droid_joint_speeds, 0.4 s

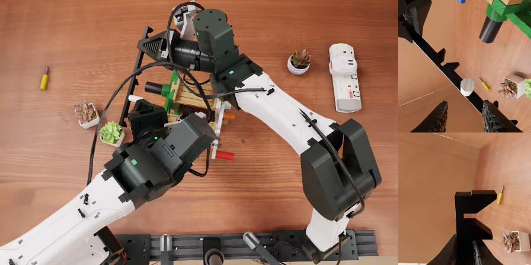R joints 34 111 83 10 -34 63, 418 133 254, 35 90 -25, 18 -33 -93, 12. L joints -51 70 61 -53 -56 43, 274 133 252, 80 31 -51, -53 -2 -85, 27. Camera 27 19 880, 30 0 -95, -3 -100 -1

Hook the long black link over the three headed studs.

[0.01, 0.01, 0.02, -0.02, 0.00, 0.00, 1.00, 0.07, 0.08, 0.14, -0.27, -0.04, -0.06, 0.71]
